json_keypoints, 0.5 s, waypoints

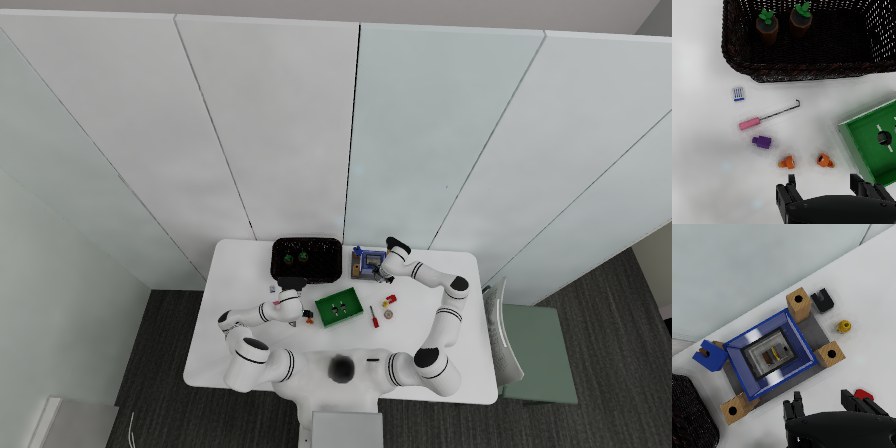R 410 -167 101, 21 1 -98, -49 -86 -12, 46. L 231 156 129, 17 0 -99, 1 -100 0, 62. Camera -141 22 1462, 50 1 -86, 3 -100 1
{"right": {"points": [385.0, -168.6, 218.1, 426.3, -138.6, 104.6, 394.2, -195.6, 96.9]}, "left": {"points": [210.6, 156.0, 247.7, 231.1, 115.2, 129.4, 230.7, 197.2, 129.4]}}

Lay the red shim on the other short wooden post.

{"right": {"points": [339.7, -204.3, 165.7, 377.5, -201.4, 47.0, 318.8, -233.8, 46.5]}, "left": {"points": [210.6, 156.2, 247.5, 231.0, 115.3, 129.2, 230.6, 197.3, 129.2]}}
